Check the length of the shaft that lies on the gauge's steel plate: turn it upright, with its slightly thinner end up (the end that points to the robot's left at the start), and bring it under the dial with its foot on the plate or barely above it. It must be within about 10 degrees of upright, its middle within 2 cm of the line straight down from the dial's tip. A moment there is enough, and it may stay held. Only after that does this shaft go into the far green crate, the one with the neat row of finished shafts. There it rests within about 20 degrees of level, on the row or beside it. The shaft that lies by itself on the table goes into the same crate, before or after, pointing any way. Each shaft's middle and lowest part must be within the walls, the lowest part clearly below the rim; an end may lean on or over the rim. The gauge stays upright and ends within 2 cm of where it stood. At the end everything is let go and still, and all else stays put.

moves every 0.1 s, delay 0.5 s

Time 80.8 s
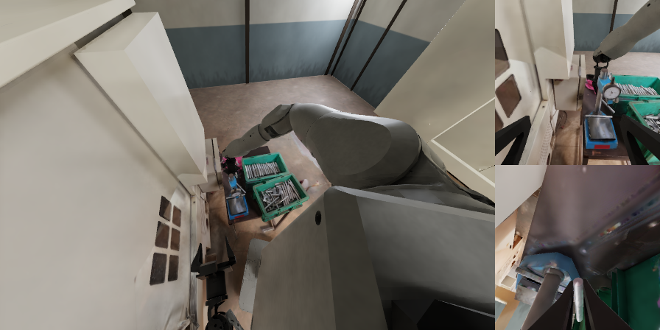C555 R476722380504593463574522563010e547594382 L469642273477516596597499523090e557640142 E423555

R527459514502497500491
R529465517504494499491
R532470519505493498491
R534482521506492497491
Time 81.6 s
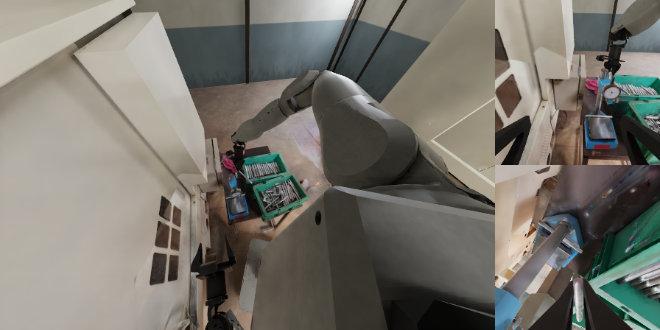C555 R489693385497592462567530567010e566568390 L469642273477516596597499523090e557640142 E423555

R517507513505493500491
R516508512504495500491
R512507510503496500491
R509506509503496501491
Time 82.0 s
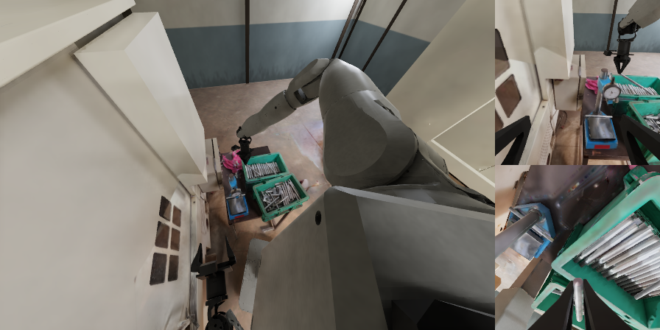C555 R500691393504595470560522577010e570561391 L469642273477516596597499523090e557640142 E423555

R507505507503497501491
R506504505
R506504505502498500491
R506504506502497500491
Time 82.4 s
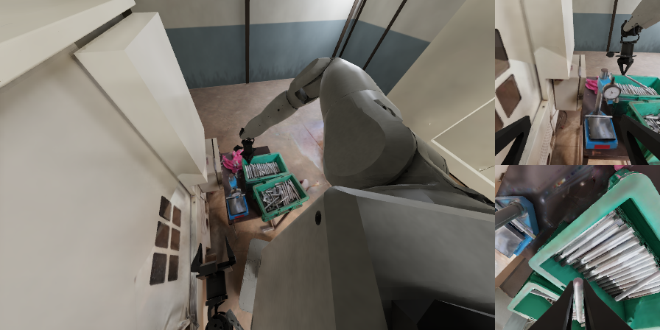C555 R505694397506597475553518583010e571561391 L469642273477516596597499523090e557640142 E423555

R505504505
R505504504501498501491
R503503502
R502502499
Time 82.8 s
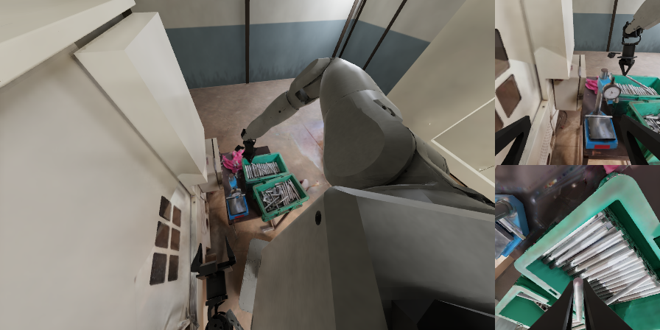C555 R507696399506598479549515586010e571561391 L469642273477516596597499523090e557640142 E423555

R501501498
hold
hold
R503508501499501499491
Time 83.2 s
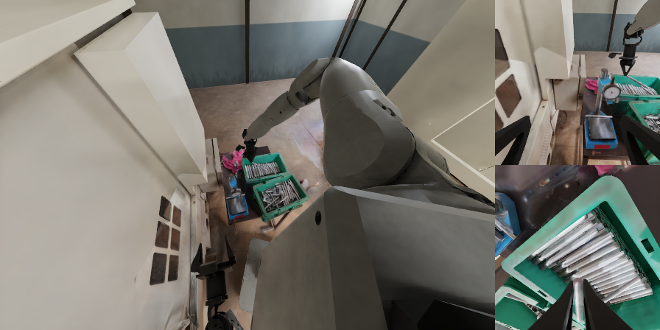C555 R508697402506598482546514588010e571561391 L469642273477516596597499523090e557640142 E423555

R506516504498501497491
R508522504498500496491
R506522500497500497491
R504519499
R503515500
R502512500
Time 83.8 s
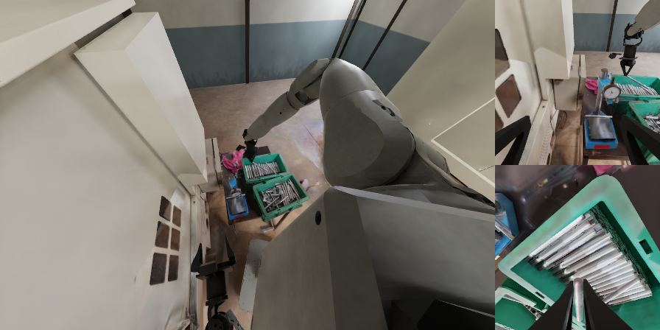C555 R510699404507598481547514587010e570563390 L469642273477516596597499523090e557640142 E423555

R502510500499500499491
R501508501
R500505499
R500505498
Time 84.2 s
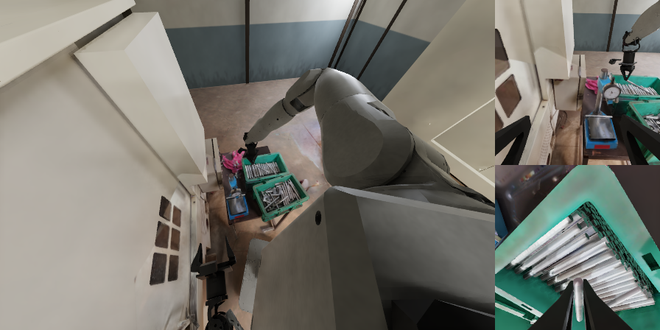C555 R512707404510597478548515587010e568569390 L469642273477516596597499523090e557640142 E423555

R501506499
R501508500
R501505498
R500502498
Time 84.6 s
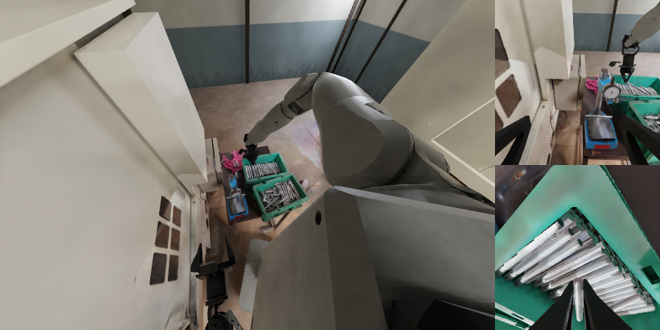C555 R512710404510597478548515587010e566572389 L469642273477516596597499523090e557640142 E423555

hold
hold
hold
R500499500500500500516
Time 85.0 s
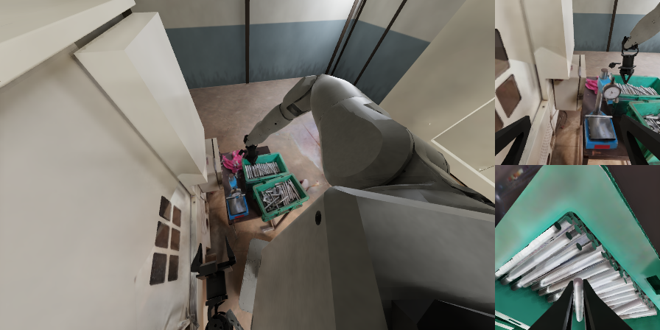C555 R512712404511597478548515586010e566574389 L469642273477516596597499523090e557640142 E423555

R500498500500500500516
R501488500500500500514
R502479499
R504466500
R506458503
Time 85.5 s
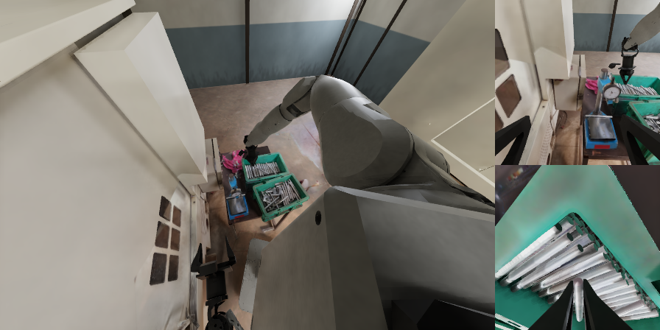C555 R512712404511597477548515586011e566573389 L469642273477516596597499523090e557640142 E423555

R506456503
R507458502
R506467500
R505475499
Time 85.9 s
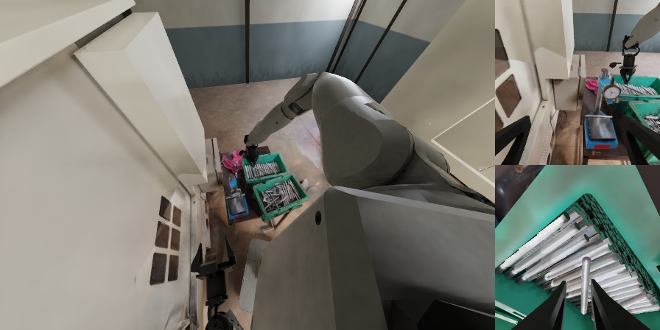C555 R514709402511597477547515587025e568570389 L469642273477516596597500523090e557640142 E423555

R501486501
R499494499
R497498499
R497498498
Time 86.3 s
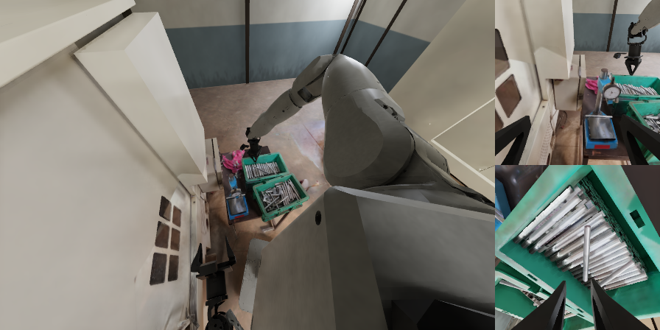C555 R517692402511597477548515587025e574557391 L469642273477516596597500523090e557640142 E423555

R497498498
R497498499
R498498500
R499498499
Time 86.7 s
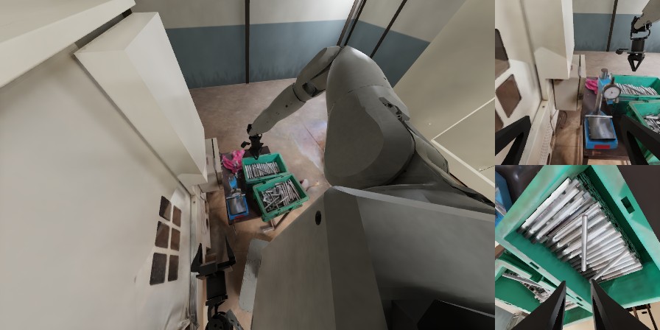C555 R518689403511597478548514587025e575553391 L469642273477516596597500523090e557640142 E423555

hold
hold
hold
hold
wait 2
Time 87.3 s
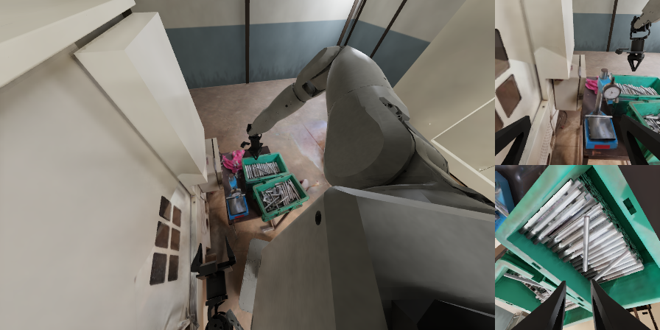C555 R518689403511597478548514587025e575553391 L469642273477516596597500523090e557640142 E423555

hold
hold
hold
hold
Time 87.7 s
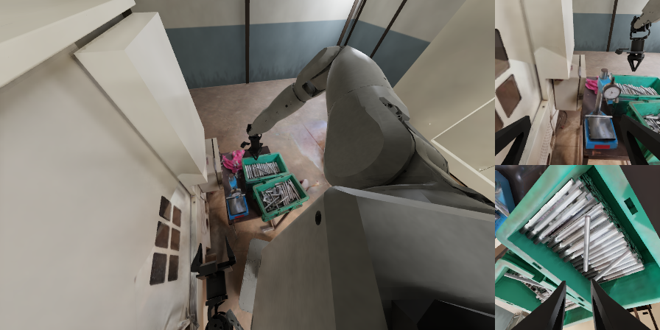C555 R518689403511597478548515587025e575553391 L469642273477516596597500523090e557640142 E423555

hold
hold
hold
hold
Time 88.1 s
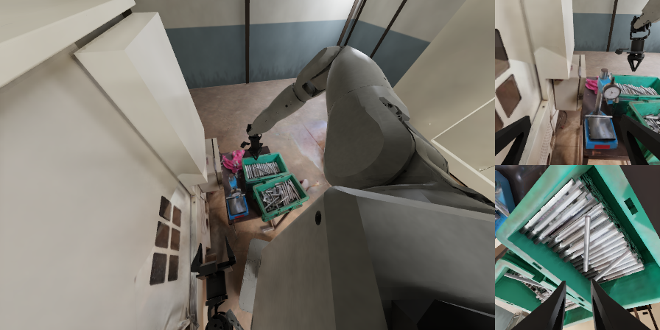C555 R517689403511597478548515587025e575553391 L469642273477516596597500523090e557640142 E423555

done
